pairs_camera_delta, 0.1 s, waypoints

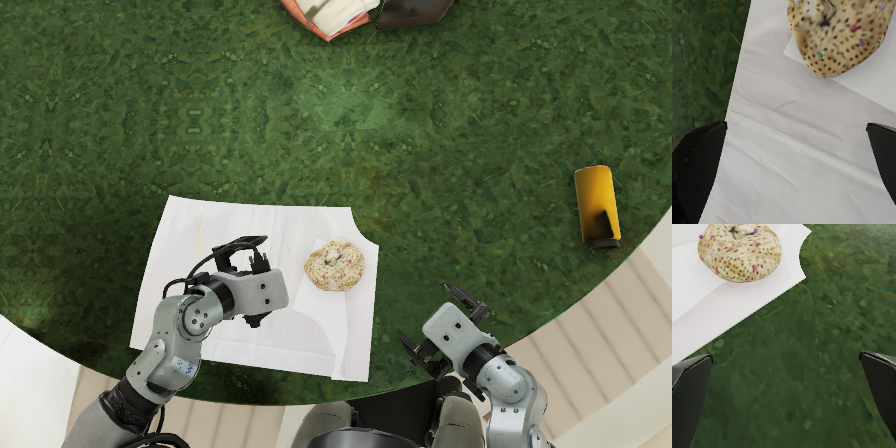R 125 122 770, -50 -44 75, 71 -70 6, 81. L -96 64 799, 51 -28 81, 22 96 19, 81. Camera 849, -10 -21 -97

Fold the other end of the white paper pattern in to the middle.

R: position x=+77 y=-25 z=-15 rotation rx=-0.3 ry=+3.2 rz=+12.9 grip=+1 | L: position x=-55 y=-24 z=-24 rotation rx=+26.5 ry=-17.3 rz=+6.7 grip=+1
